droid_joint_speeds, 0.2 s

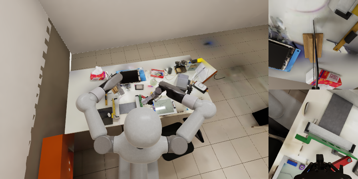R joints 113 40 -122 -97 41 3 59, 382 -73 170, -12 41 -90, 81 57 15, 0. L joints -110 25 128 -67 9 -8 -61, 619 266 182, 42 29 -86, -57 82 -1, 2. Camera -80 33 1331, 46 1 -89, 0 -100 -1

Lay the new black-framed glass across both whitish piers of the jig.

[-0.15, 0.06, 0.20, 0.19, 0.52, 0.86, -0.06, 1.00, 0.00, 0.00, -0.01, 0.00, 0.00, -0.01, -0.01, 1.00]
